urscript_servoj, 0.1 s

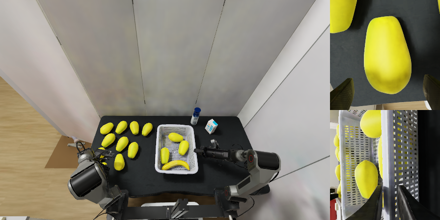R joints -8 95 -22 95 53 -79, 260 -166 104, 38 77 -52, -3 -55 -83, 14. L joints 37 82 -33 5 44 45, 152 442 80, -4 7 -100, -19 -98 -6, 79. Camera -125 70 977, 64 -3 -76, -2 -100 3
servoj([-0.1464, 1.6540, -0.3758, 1.6595, 0.9268, -1.3837]) # right
rq_move(219) # right
servoj([0.6446, 1.4345, -0.5806, 0.0893, 0.7720, 0.7828]) # left
rq_move(53) # left

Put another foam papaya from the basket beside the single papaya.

servoj([-0.1484, 1.6536, -0.3745, 1.6577, 0.9176, -1.3750]) # right
rq_move(241) # right
servoj([0.4623, 1.2454, -0.6610, 0.0370, 1.0214, 0.6475]) # left
rq_move(50) # left
